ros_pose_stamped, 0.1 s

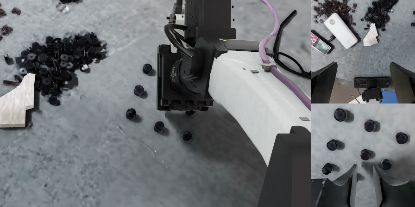R 346 -61 30, 36 12 -92, 33 -94 0, 27. L 282 221 304, 47 -1 -88, -3 -100 0, 87. Camera -1 19 677, 46 -7 -89, 25 -94 21
right_pose: {position: {x: 0.3462, y: -0.0605, z: 0.0300}, orientation: {x: -0.967, y: -0.163, z: -0.192, w: 0.032}}
right_gripper: {position: 0.0268}
left_pose: {position: {x: 0.2816, y: 0.2212, z: 0.3040}, orientation: {x: 0.971, y: -0.012, z: 0.240, w: 0.004}}
left_gripper: {position: 0.0870}

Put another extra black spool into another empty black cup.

right_pose: {position: {x: 0.3348, y: -0.0281, z: 0.0526}, orientation: {x: -0.946, y: -0.205, z: -0.244, w: 0.052}}
right_gripper: {position: 0.0277}
left_pose: {position: {x: 0.2816, y: 0.2211, z: 0.3041}, orientation: {x: 0.971, y: -0.012, z: 0.241, w: 0.005}}
